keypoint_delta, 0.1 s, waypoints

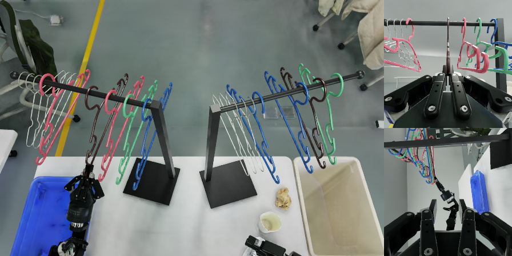R 162 888 97, -87 5 50, 1 100 -8, 39. L -335 821 305, 22 -48 85, 96 -2 -26, 6. Camera 1223, -1 88 48, 100 1 0

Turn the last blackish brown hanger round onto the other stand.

R500500500500495501500504500 L501501501517498495484499504
